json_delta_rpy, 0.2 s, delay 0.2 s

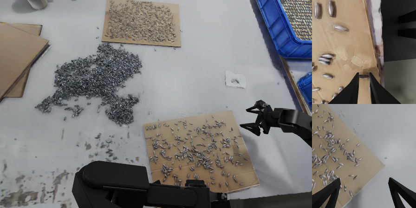R 483 -194 113, 36 50 -79, 82 -57 1, 79. L 206 68 31, 0 -12 -99, -99 12 -2, 17. Camera 259 284 820, 39 -12 -91, -8 -99 10

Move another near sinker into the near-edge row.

{"right": {"grip": 0.80}, "left": {"position": {"x": 0.8, "y": -0.2, "z": 1.0}, "grip": 0.03}}
